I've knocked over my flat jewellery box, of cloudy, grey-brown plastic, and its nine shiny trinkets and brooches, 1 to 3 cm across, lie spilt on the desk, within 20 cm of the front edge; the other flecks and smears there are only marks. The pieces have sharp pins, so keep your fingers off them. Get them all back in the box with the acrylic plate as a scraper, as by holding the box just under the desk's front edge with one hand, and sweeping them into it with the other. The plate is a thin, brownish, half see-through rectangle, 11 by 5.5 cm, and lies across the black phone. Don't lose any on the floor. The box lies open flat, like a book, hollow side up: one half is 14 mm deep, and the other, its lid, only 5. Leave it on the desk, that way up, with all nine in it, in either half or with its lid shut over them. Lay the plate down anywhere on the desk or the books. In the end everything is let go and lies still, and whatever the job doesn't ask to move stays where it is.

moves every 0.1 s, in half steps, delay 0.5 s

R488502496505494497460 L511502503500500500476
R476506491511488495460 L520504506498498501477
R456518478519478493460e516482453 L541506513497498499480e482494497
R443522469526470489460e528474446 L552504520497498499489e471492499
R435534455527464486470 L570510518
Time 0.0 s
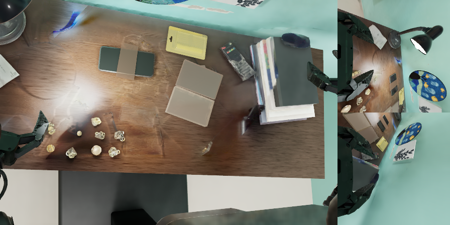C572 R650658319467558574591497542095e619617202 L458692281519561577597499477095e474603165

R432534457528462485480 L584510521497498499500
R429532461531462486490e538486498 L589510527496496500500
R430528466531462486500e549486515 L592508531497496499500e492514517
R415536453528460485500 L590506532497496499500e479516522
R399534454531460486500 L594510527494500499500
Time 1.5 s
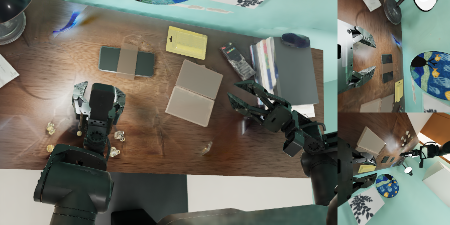C572 R590674293417523550518425564031e627616211 L508700296509569572599500487072e480613177

R478514471506486494500 L512502504e484508519
R494504490 L507500503e478504514
hold
hold
hold
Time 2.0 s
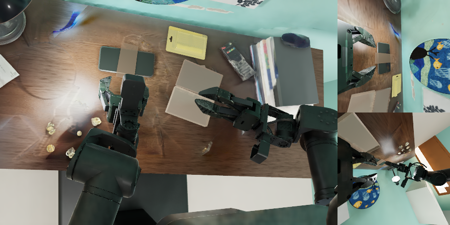C572 R567678285408520533496410543031e627616212 L521702301508570571599500489072e484617185

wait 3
L501514509500504500500
L503528520500506500500
L501532521500506500500
L502530518e468510543
L503526512e462508542
L500522512
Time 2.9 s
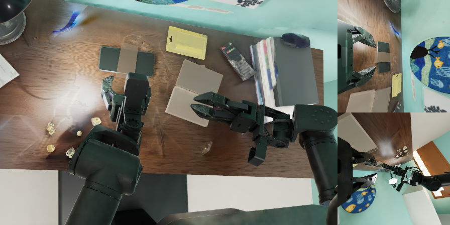C572 R565679283407521529493409542031e630615212 L523703301508571570599500489072e482618188

L504512507
L501506502
L503500501
L504498500
L504498500
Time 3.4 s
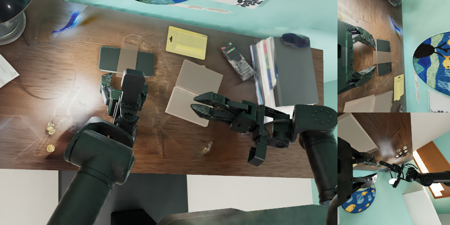C572 R565679283407521529493409542031e630615212 L523710305510571570599500486072e478621196

hold
hold
hold
L502500499500500500468
L502502499500500500468
L500502500500500500473
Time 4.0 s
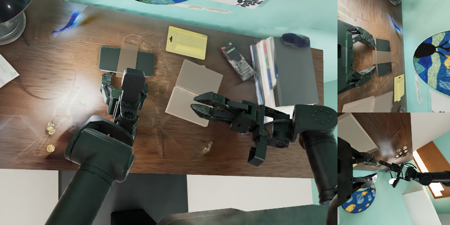C572 R565679283407521529493409542031e630615212 L523711306510571570599501486072e478621197

L497502499500500500486
L499500498500500500486
L497500499500500500486
hold
hold
hold
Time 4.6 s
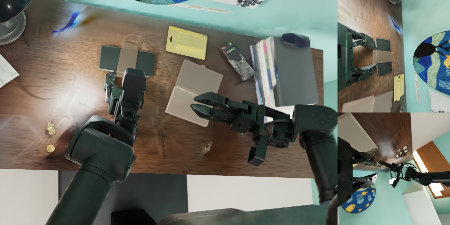C572 R565679283407521529493409542031e630615212 L523711306510571570599500486054e477621197

hold
L499482498
L500462496
L504454491498514497490
Re522490501 L507458484493528493490e422486510
Re526488500 L504462483492538491490e404482526
R501506490 L511464487491548489490
L510468482490550487490
L507466484491548489490
L507470481491548489490
Re523490503 L511468484491548489490
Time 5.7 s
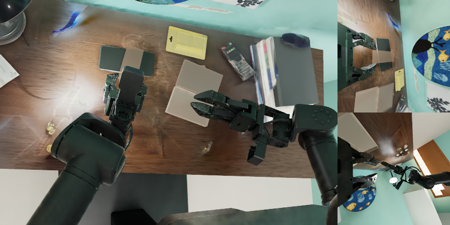C572 R565679284407520530493409541031e632615212 L525704301523573564596495472054e467618197

Re523488503 L508472483489548490490
R503504493 L508472483490548487490
L506474482491546489490
R499496503 L506474482491546489490
R485502507 L508474486491544489490
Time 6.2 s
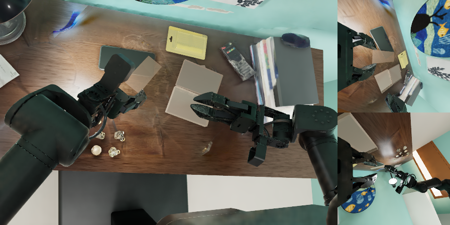C572 R565679283407521530493409541031e633614212 L529696294556574538573478435054e448612209

R473512510 L505478490492542491490
R457514514 L506484494494530494490
R449512517 L504490500498518497490
R448510518e482510516 L504494500501510497490
R449510517e482508516 L504498502
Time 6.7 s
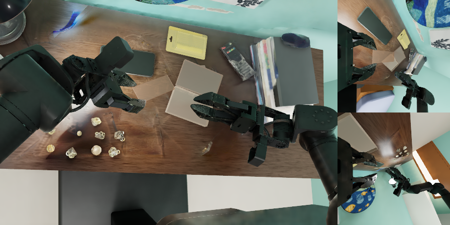C572 R565679283407521529493409542031e635613213 L532689286574568501535462414054e440607224

R460510511 L504500502
R467506511
R484504508
R493500504 L503498501
hold
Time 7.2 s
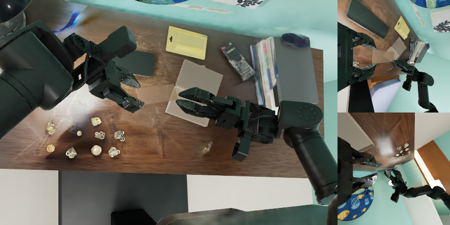C572 R554683286407521530493409542031e630616215 L532686284575564483516458411054e441605233

hold
hold
R501500502500502500469
R500500500500500500469
R500502500500500500478
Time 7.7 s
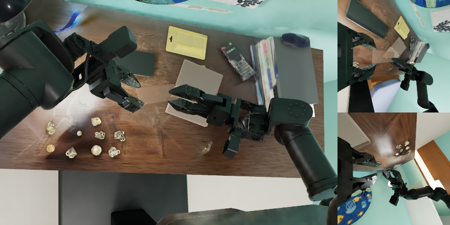C572 R549684288407521529493409542031e627617217 L532686284575564483516458411054e441606233

R500500500
hold
hold
hold
hold
hold
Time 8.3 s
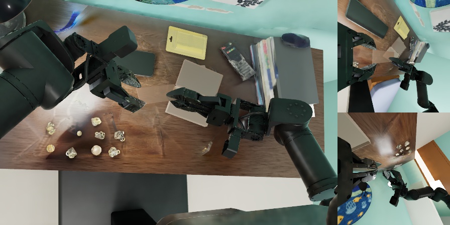C572 R549684288407521529492409542003e627617217 L532686285575564483516458410054e441606233

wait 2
L500500500498500501514
L500500500500500500510
L500500500500500500508
R501504497
R502504499
R502504499
hold
L484488505510500501500
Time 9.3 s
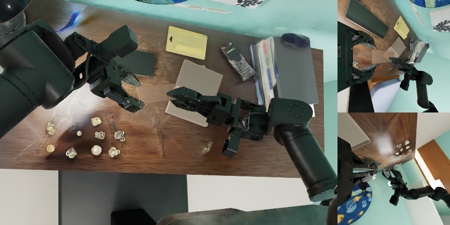C572 R549683288407521530493409541002e627617217 L533686285575564483515458411062e441606234

L470474509523500503500
L467474504533500503500
L475476494534502502500
L488486484542502503500
L496492486550502505500
